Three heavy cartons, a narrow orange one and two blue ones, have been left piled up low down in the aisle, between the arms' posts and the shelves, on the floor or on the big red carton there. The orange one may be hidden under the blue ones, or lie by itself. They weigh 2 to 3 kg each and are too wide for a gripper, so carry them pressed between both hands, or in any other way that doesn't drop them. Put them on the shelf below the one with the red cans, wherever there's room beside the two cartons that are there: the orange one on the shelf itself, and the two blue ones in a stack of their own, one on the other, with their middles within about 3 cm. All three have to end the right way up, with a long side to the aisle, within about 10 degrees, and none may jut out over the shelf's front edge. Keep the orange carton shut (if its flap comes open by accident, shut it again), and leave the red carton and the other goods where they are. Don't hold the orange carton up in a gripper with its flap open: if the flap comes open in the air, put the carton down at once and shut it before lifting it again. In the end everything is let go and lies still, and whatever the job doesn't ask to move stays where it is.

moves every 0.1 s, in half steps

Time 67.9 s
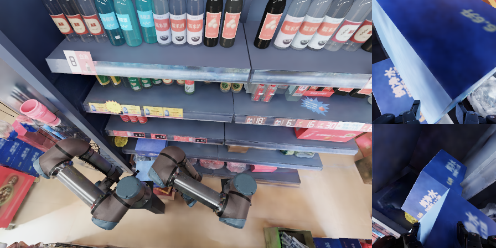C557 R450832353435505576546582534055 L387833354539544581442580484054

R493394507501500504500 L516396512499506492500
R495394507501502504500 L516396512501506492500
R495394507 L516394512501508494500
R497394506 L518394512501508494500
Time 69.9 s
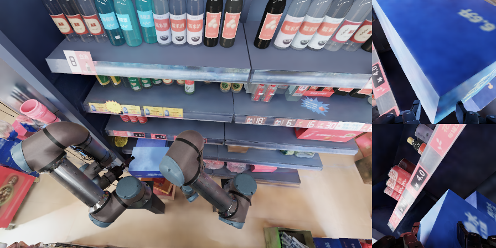C557 R456779359443506582548584527055 L393780362550538578446584493054

R495468527499502504500 L511466527503504494500
R493476523 L509476525503504496500
R491482521 L507482521503502496500
R490486515 L506486517
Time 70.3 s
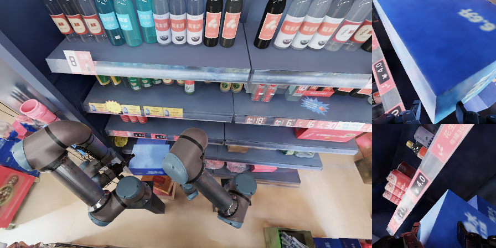C557 R456777362444507582548584525055 L394777366551537578447585495054

R490488515 L504488516
R490490513 L506490513
R490490513 L506492513
R488490514 L505492511501502496500
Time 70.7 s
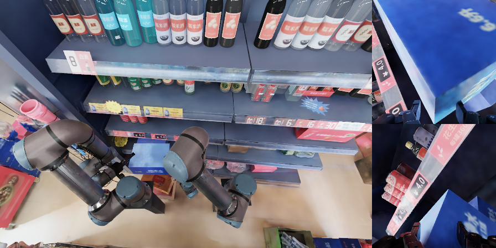C557 R456776363444507582548584525055 L394776368551536578447585495054

R487490512 L505494511
R487490512 L505494509
R487490510501498504500 L503494510
R487490508 L505492507
